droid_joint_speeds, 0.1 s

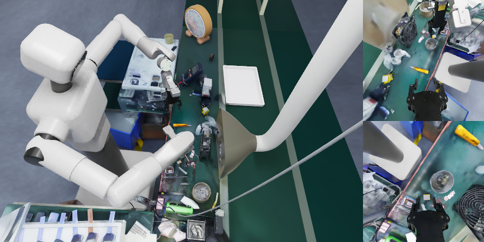R joints 75 20 -96 -70 5 13 71, 434 -49 36, -11 15 -98, 81 58 0, 41. L joints -100 76 115 -113 -57 39 -33, 385 215 125, 22 -45 -87, -90 -44 0, 57. Camera 488 -525 1099, -5 56 -83, 100 8 0

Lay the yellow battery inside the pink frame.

[-0.03, -0.03, -0.03, 0.06, 0.01, -0.03, -0.04, 0.42, 0.00, 0.00, 0.00, 0.00, 0.00, 0.00, 0.00, 0.18]
